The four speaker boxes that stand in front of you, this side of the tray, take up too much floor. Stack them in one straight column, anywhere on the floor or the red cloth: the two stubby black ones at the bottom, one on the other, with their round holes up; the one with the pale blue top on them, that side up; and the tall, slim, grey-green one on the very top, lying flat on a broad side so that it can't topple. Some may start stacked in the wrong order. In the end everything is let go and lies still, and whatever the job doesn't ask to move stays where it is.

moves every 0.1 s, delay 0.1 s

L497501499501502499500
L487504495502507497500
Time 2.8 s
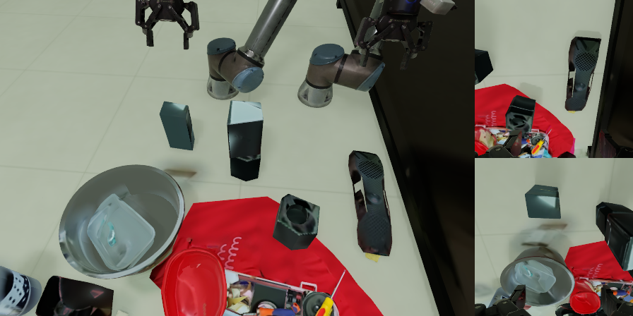C554 R458592400493587451599500485088 L589595382493588454599501486087

L471508491505516494500
L452514486508526491500
L433520483511536487500
L416526483513546485500
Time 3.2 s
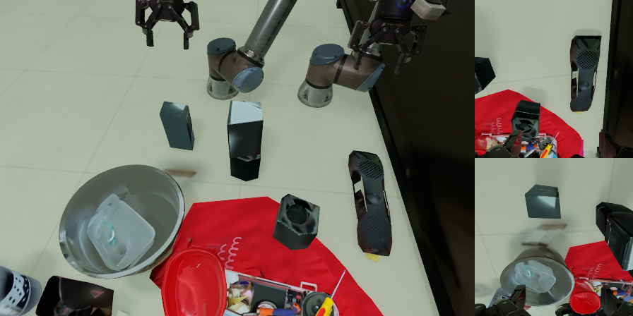C554 R458592400493587451599500485088 L583597380492590458597497475087

L401532485514553483500
L390538490516558482500
L384542497516562482500
L382545504516562483500
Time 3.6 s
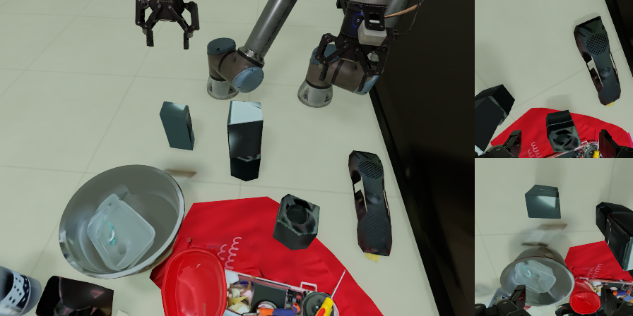C554 R458592400493587451599500485088 L561604376490596473577490438087

L385546511516561484500
L393545517515557486500
L405542520514551488500
L422536520512542490500
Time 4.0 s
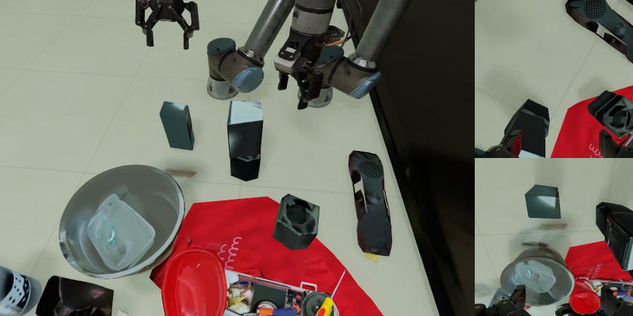C554 R458592400493587451599500485088 L534615378494599490536492407087

L442527517509531493500
L462518512506520496500
L478511507504512498500
L488506504502506499500
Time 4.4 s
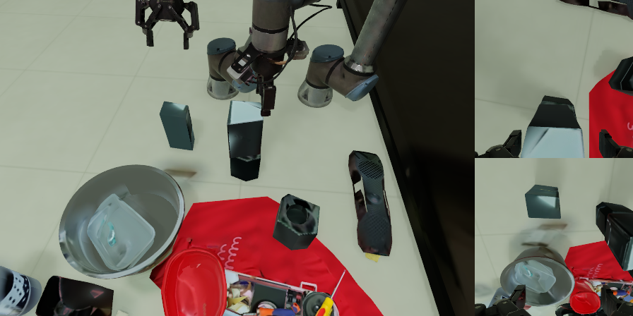C554 R458592400493587451599500485088 L518622382499600499507499400087

L494503502501503499500
L497501501
hold
hold
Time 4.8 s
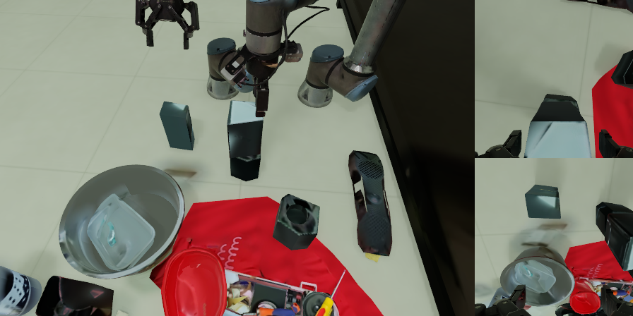C554 R458592400493587451599500485088 L516623382500600500504500400087

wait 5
L501506500
L502512500500501500500
L502515500
L503517500
L502516500
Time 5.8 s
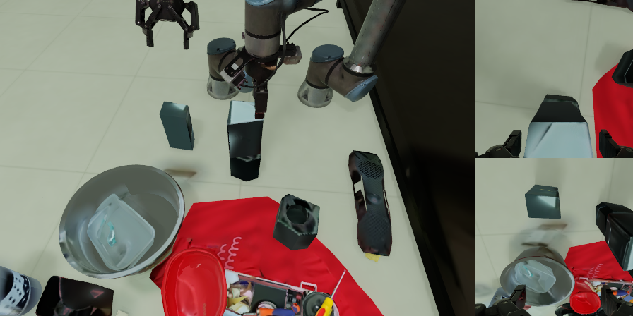C554 R458592400493587451599500485088 L516625383500600500503500400087

L502514500
L501512500
L501511500
L501510500
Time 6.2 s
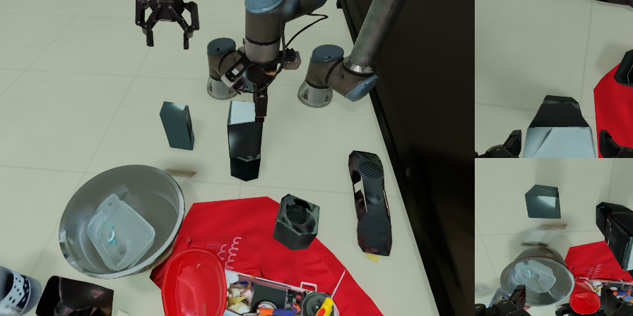C554 R458592400493587451599500485088 L516628383500600500502500400087

L501510500
L501513500
L501515500
L501516500
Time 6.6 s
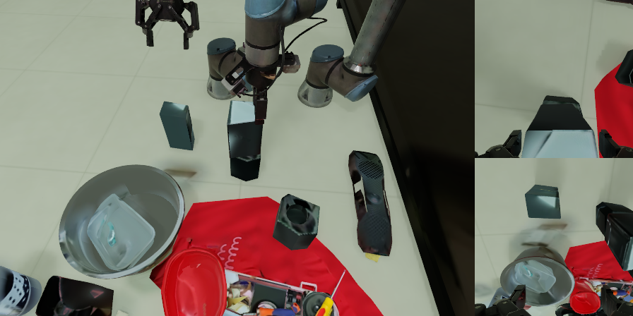C554 R458592400493587451599500485088 L516631383500600500502500400087

L501515500
L501513500
L501510500
L501507500500500500460
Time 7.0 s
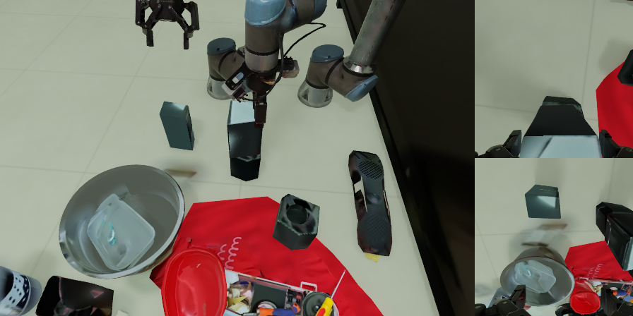C554 R458592400493587451599500485088 L516634383500600500502500400087

L501504500500500500460
L501502500500500500460
hold
L501494500500500500460
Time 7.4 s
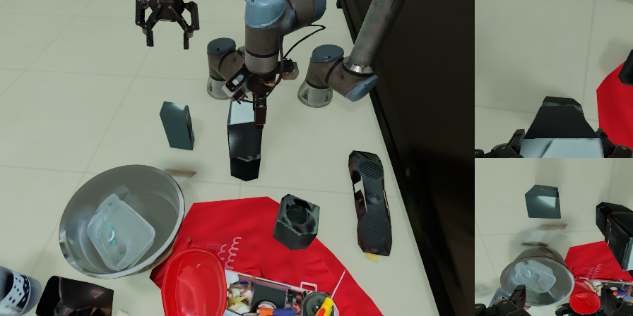C554 R458592400493587451599500485088 L516635383500600500502500400081

L501487500500500500460
L501473500500500500460
L500460499
L500444500
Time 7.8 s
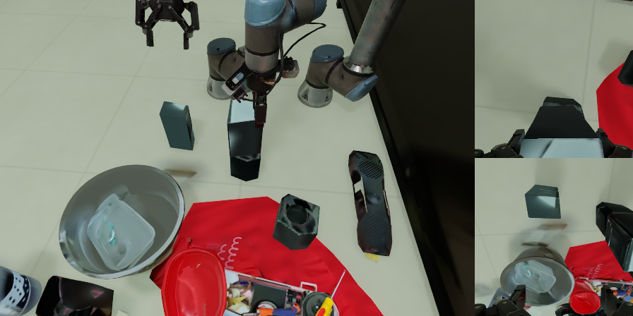C554 R458592400493587451599500485088 L517633383501600500502500400081

L500432500
L500425500
L501421500
L501429500
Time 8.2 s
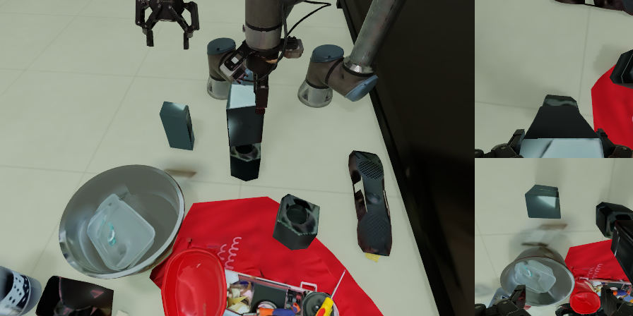C554 R458592400493587451599500485088 L516618383501600500502500400081

L501438500
L501457500
L501473500
L501485500
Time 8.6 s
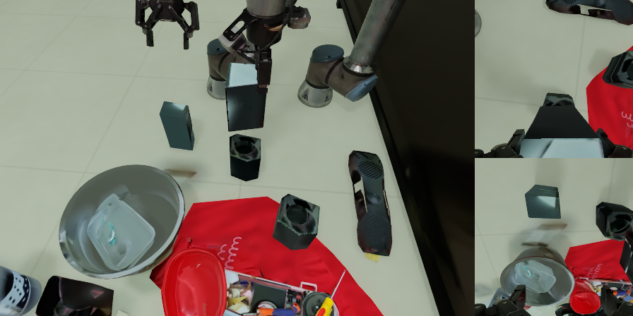C554 R458592400493587451599500485088 L517603383501600500502500400081

L500493500
L500497500
hold
hold
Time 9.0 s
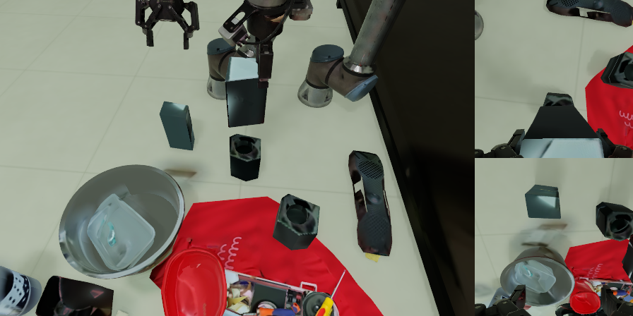C554 R458592400493587451599500485088 L517600383501600500502500400081

L500503500
L500503500
L500503500
L500502500
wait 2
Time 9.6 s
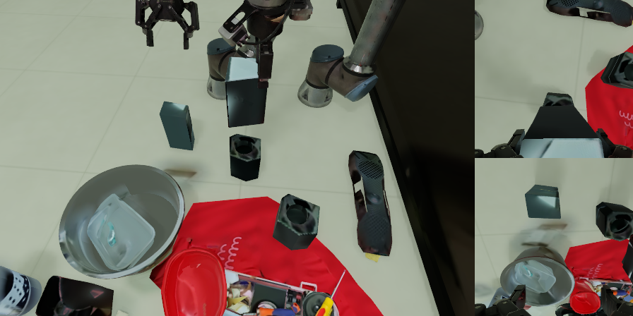C554 R458592400493587451599500485088 L517600383501600500502500400081

hold
L502505496
L509516485500501500490
L521533469500503500490
L537553453500506500490
L556573439500508500490
L577589431500509500490
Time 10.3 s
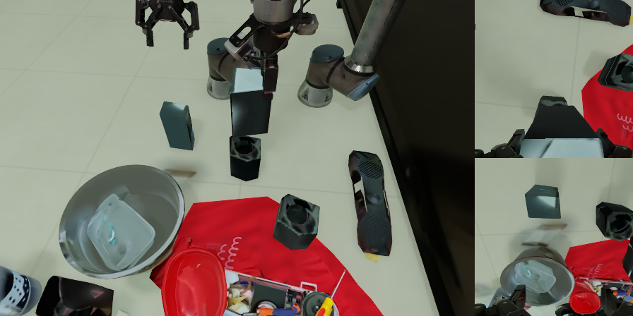C554 R458592400493587451599500485088 L521607376500600500500500400081

L565573445500508500490
L580581447500508500490
L592586452500509500490
L576569464500507500490
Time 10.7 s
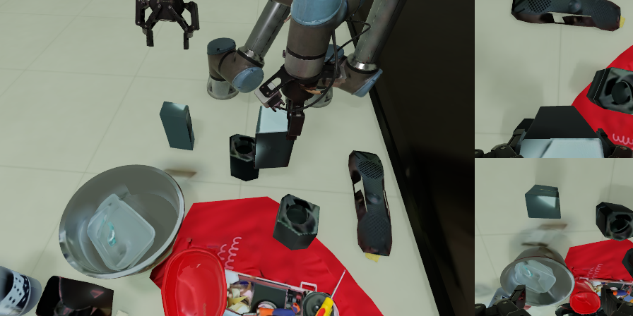C554 R458592400493587451599500485088 L538626361500600500493500400081

L587575469500508500490
L592575477500508500490
L596576483501508500490
L590570490501507500490
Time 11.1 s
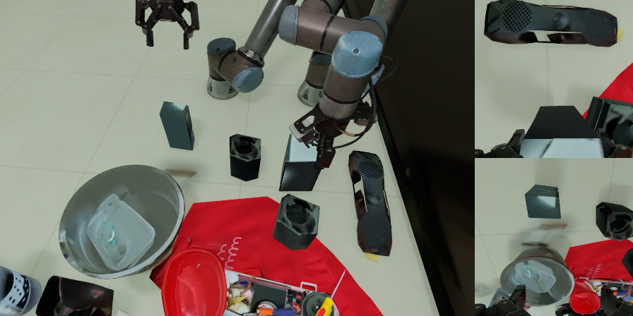C554 R458592400493587451599500485088 L559644353500600500486500401081

L572555495501506500490
L548537499500504500490
L528522500
L514511501
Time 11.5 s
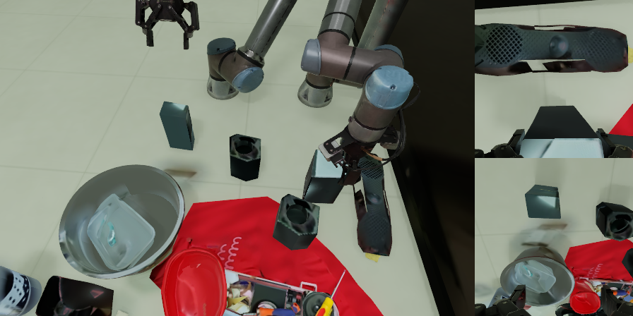C554 R458592400493587451599500485088 L577658351500600500481500402081

L507506501
L503503500
L502502500
hold
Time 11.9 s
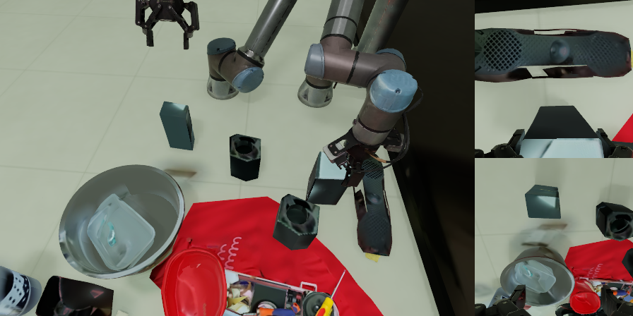C554 R458592400493587451599500485088 L579660351500600500481500402081

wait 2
L500505501
L499510502
L499512502
L499513501
L499512501
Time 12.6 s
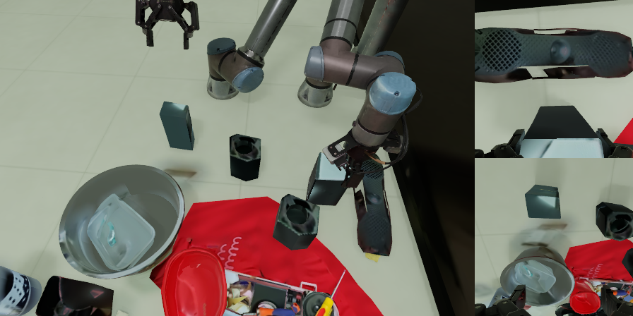C554 R458592400493587451599500485088 L580662351500600500481500402081

L499510501
L499507500501500500514
L499504500501500500507
L499502500501500500507
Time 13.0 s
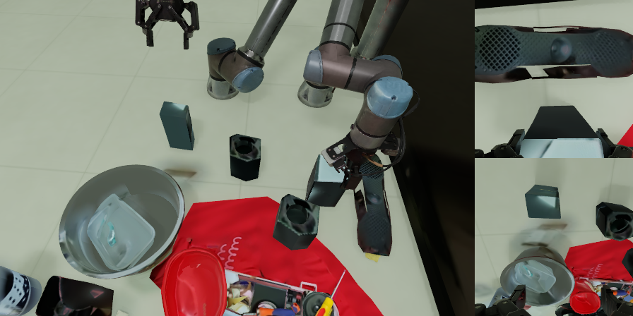C554 R458592400493587451599500485088 L580664351500600500480500402081

L499501500501500500507
L499493500500500500507
L499487500
L499475500
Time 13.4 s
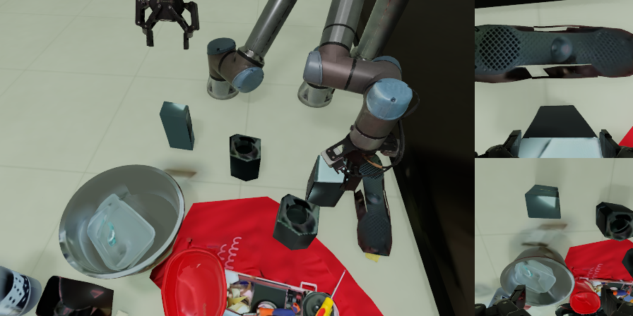C554 R458592400493587451599500485088 L580665351500600501480501402088

L499464500
L499460500
L499459500
L499468500
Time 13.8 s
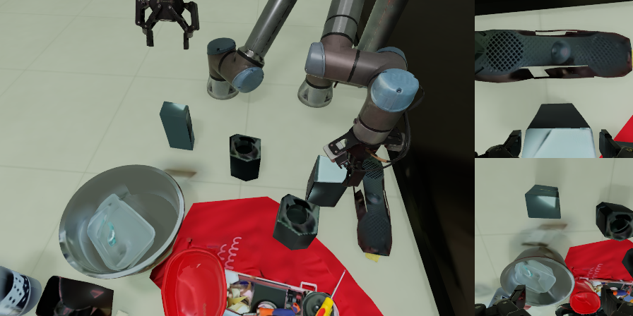C554 R458592400493587451599500485088 L580658351500600501480501402088

L499478500
L500487500
L500493500
L500496500
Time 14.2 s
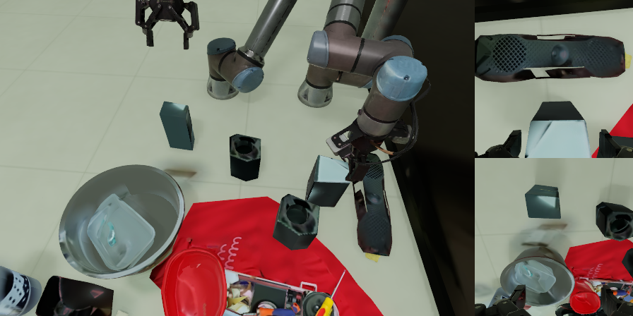C554 R458592400493587451599500485088 L579652351500600501480501402088

L500497500
L500497500
L500498500
hold
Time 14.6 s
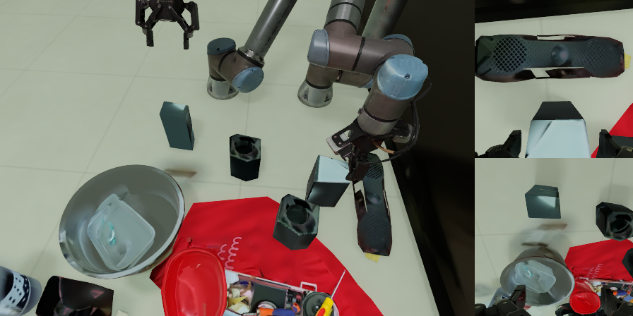C554 R458592400493587451599500485088 L579651351500600501480501402088

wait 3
L490501502
L465504507500501500500
L430509517500503500500
L392515532500504500500
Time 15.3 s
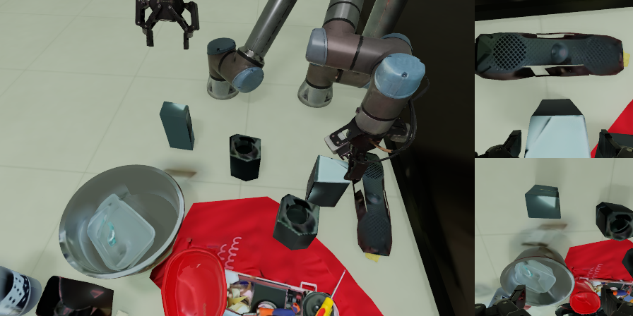C554 R458592400493587451599500485088 L576651352500600500480500402088

L362520551500505500500
L386517545500504500500
L378519561500504500500
L413514548500503500500
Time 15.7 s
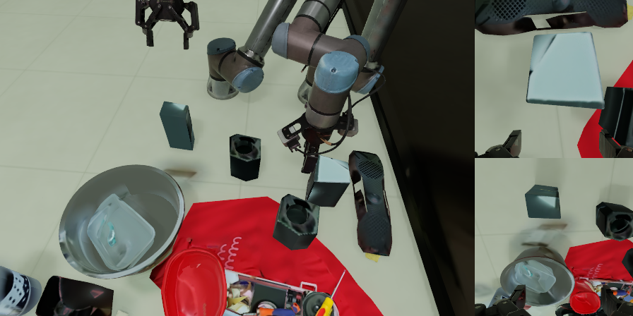C554 R458592400493587451599500485088 L549655361500600500477500403088

L404516563500504500500
L404517573500504500500
L407517578500504500500
L424514569500503500500
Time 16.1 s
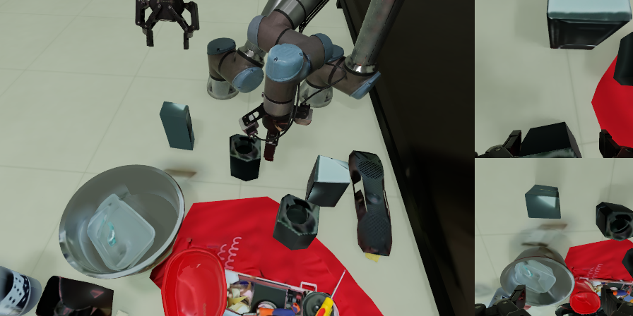C554 R458592400493587451599500485088 L525659375500600500474500403088

L449510550
L470506531
L485504517
L493502508
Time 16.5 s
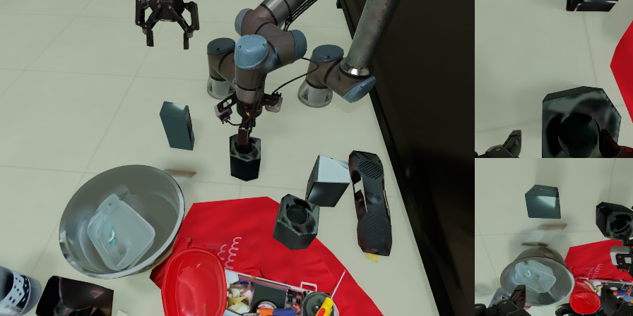C554 R458592400493587451599500485088 L510661388500600500472500404088

L497502504
L499501502
hold
hold
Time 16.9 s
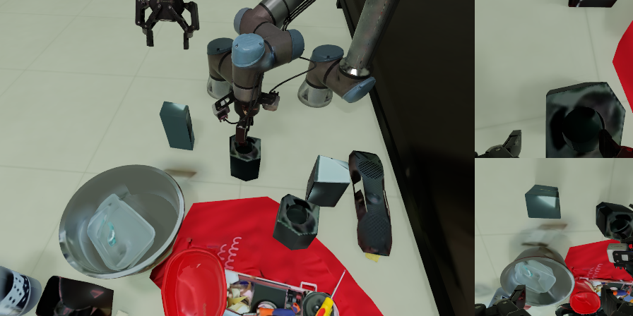C554 R458592400493587451599500485088 L509661389500600500472500404088

hold
L502506502500501500468
L504512504500501500468
L504512503500501501468
L503515503
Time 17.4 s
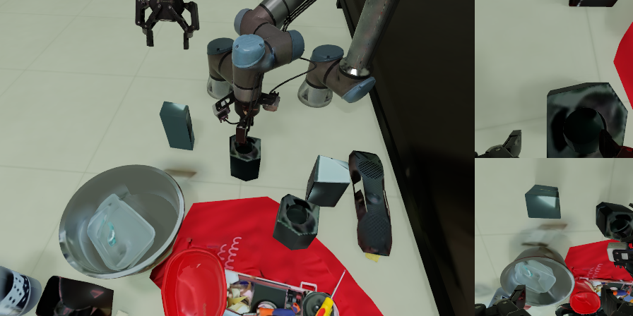C554 R458592400493587451599500485088 L510663390500600500471500404084

L502516502500501500476
L501517501500501500492
L501517501
L500515500
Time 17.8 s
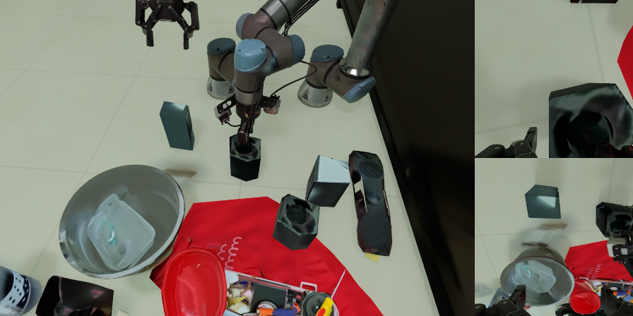C554 R458592400493587451599500485088 L510666390500600500471500404055

L500512500
L500508500500500500460
L500505500500500500460
L500503500500500500460
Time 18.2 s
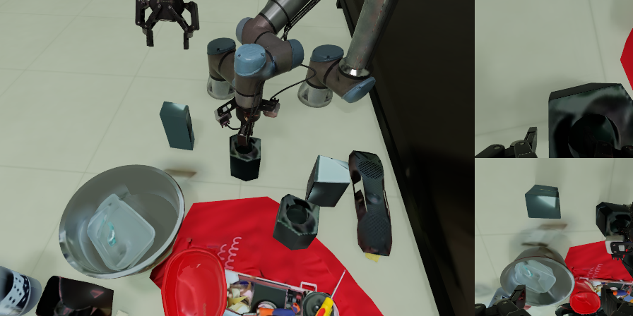C554 R458592400493587451599500485088 L510669390500600500471500404055

L500502500
L501502500501500500460
L501502500501500500468
L501494500501500500473
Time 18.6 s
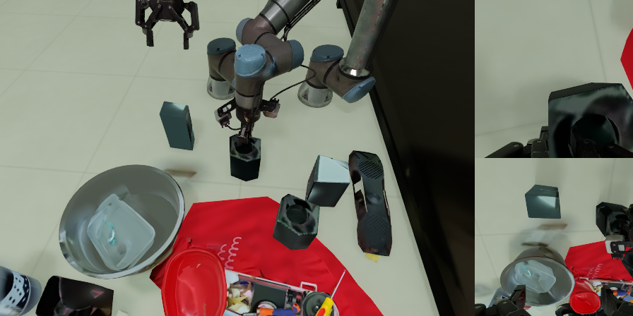C554 R458592400493587451599500485088 L510669390499600500471500404028

L501487500501500499473
L504473494500501499473
L507459487500502500490
L514447474499504500490
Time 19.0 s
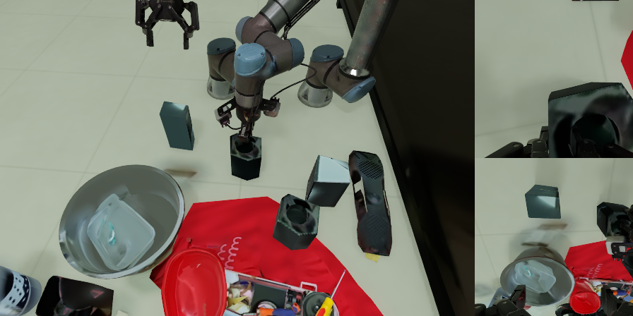C554 R458592400493587451599500485088 L511667390500600501470501405027

L521440463500505500490
L528437452500507500490
L532436445500507501490
L526451456500506501490
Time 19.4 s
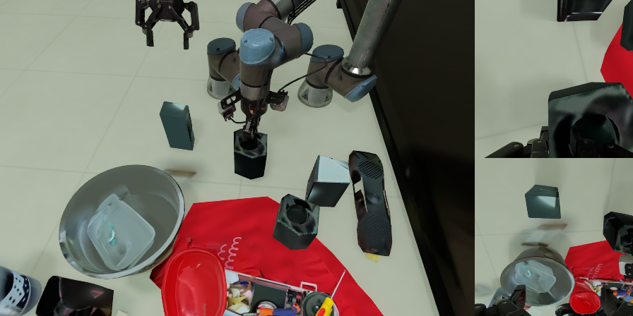C554 R458592400493587451599500485088 L515654382500600501467501406027

L528453453500506501490
L530454450500506500490
L534451443500507500490
L537448438500507500490
